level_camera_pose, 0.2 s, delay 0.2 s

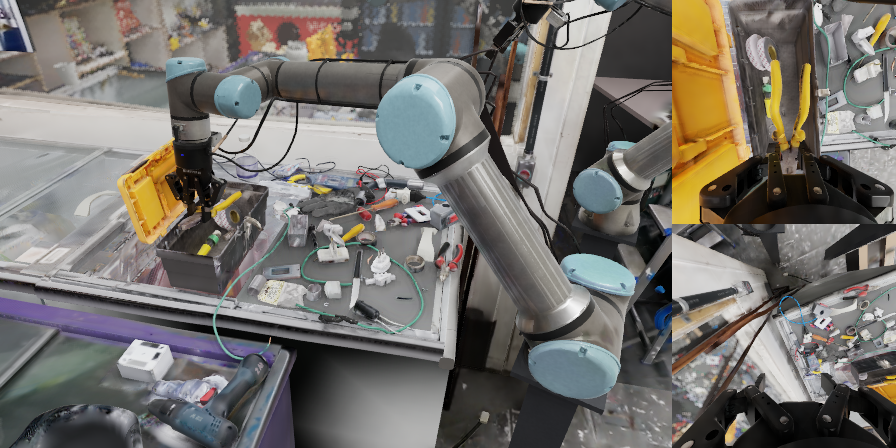R 412 290 1292, -42 87 27, -56 -1 -83, 88. L -297 537 889, -4 99 -13, 95 -1 -31, 30. Camera 708, 0 53 85, 100 0 0
R603573573458587527444499417088 L426634472496599487595499469030

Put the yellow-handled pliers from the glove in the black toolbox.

L425641473496599487595500470000
